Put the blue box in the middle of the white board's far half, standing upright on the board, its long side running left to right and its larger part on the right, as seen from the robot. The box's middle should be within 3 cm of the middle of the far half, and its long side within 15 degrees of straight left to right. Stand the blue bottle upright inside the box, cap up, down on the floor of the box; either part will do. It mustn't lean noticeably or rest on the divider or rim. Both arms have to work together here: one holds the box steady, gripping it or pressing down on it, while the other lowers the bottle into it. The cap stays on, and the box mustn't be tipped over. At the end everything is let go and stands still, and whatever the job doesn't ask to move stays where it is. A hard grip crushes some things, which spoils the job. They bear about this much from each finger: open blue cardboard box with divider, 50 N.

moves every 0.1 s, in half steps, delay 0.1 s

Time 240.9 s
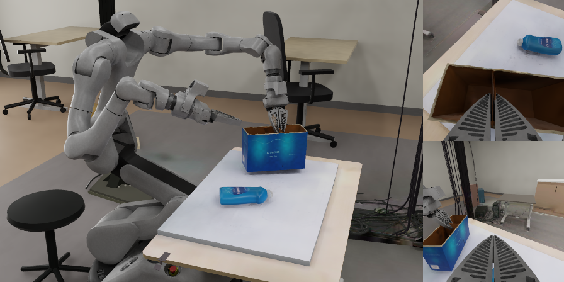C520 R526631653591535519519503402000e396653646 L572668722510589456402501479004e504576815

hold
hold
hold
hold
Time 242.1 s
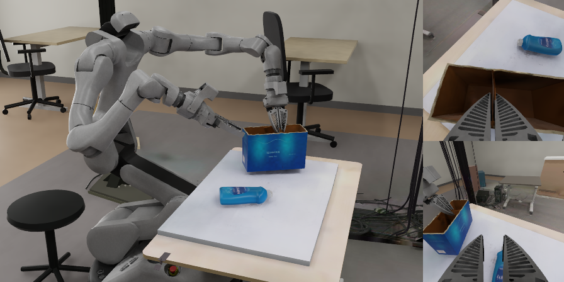C520 R527646658578559520520507402050e406639624 L572668722510589456402501479004e504576815

R526552443487514541520e572380405
R532534443487514535529
R533528458491512533521
R539522460490512531529e581372455
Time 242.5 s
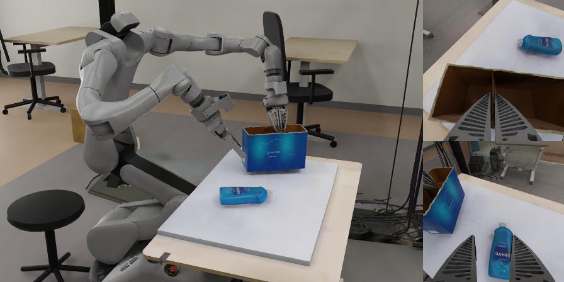C520 R527663655555583513514507401085e420618609 L572668722510589456402501479004e504576815

R543516461490512529520e589378476
R545518466492512531525e602392499
R548516474493510532517e611410523
R547518483494508530509
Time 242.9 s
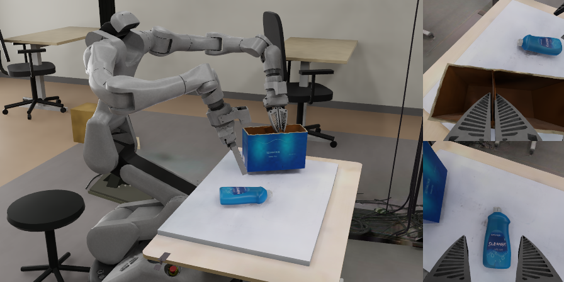C520 R529673651534594506507504400113e435602607 L572668722510589456402501479004e504576815

R534528494495504527500
R519528499497502520500
R511526502497502516500e552470538
R507528502497502516500e545468537
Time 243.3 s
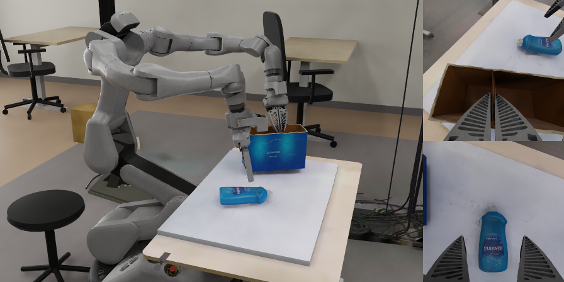C520 R533680649516599503504502400118e452596616 L572668722510589456402501479004e504576815

R515514501498504511500
R512512504499502509500
R503518503499502509500
R502516499499502509500e524478525
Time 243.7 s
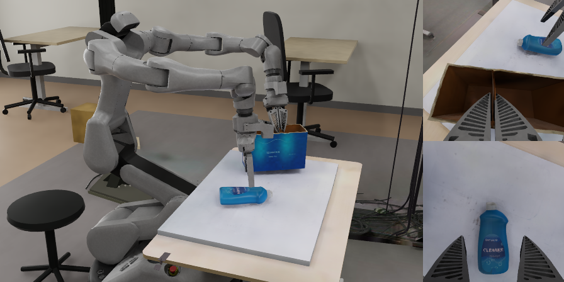C520 R535684649508600501502501400118e459592623 L572668722510589456402501479004e504576815

R501514502500502506500e520472520
R515496499499500503500
R513502500
R504510499500502504500
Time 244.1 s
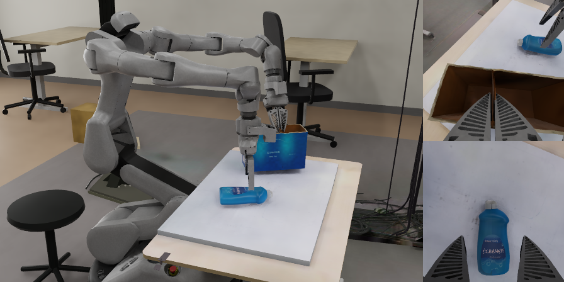C520 R535687649503600500502500400118e464589628 L572668722510589456402501479004e504576815

R500514500500502506500e519486527
R498512501e513486519
R511490502
R507494502
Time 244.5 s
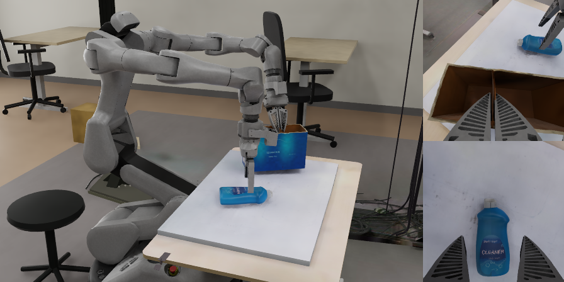C520 R534689649500600500502500400118e466588631 L572668722510589456402501479004e504576815

R504496500
R504496500
R504498500
R504498500
hold
